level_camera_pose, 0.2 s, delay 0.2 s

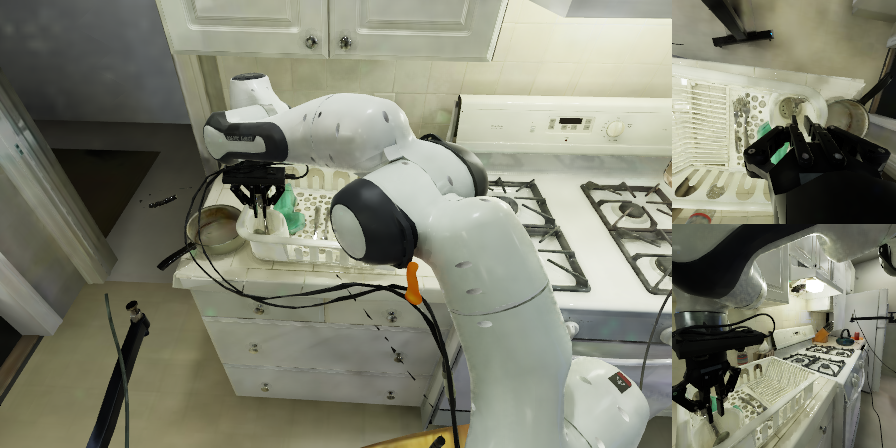R -192 688 727, -4 99 -11, -100 -5 -4, 19. Camera 837, 0 71 71, 100 0 0
R452672432496599489400495496019

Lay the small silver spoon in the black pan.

R452686430495599489400495496019
